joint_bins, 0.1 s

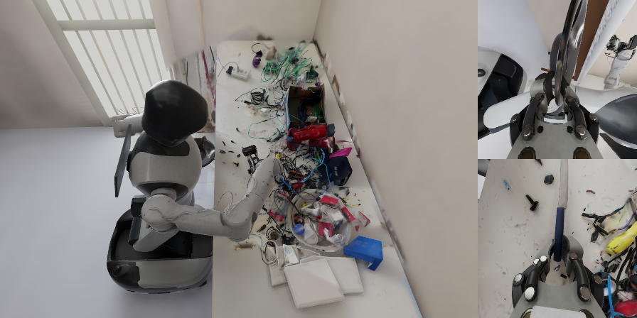R joints 15 -76 -16 -80 -3 -46 37, 381 110 41, -22 57 -79, 93 37 1, 15. L joints 157 -84 -133 -90 -42 -43 -83, -24 383 -96, 78 -50 -37, 33 -17 93, 9. Camera 270 -693 1184, 3 61 -80, 100 -4 0

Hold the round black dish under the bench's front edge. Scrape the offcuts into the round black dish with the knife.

128 128 128 128 128 128 128 0 130 135 135 122 132 129 137 0
